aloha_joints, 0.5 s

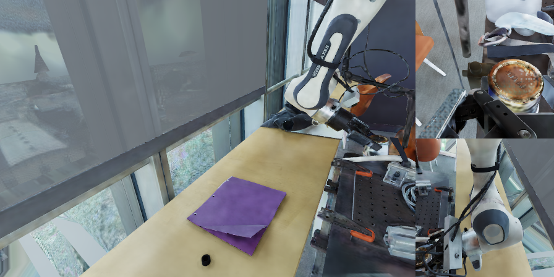R joints -3 36 -20 -121 -15 104 -18, 262 -230 178, -85 -8 -52, -7 100 -3, 64. Camera 316 579 517, 59 -70 -40, -79 -61 -9
[-0.052, 0.636, -0.354, -2.115, -0.258, 1.807, -0.322, 0.73]

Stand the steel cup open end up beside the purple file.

[0.007, 0.479, -0.376, -2.142, -0.212, 1.906, -0.046, 0.28]
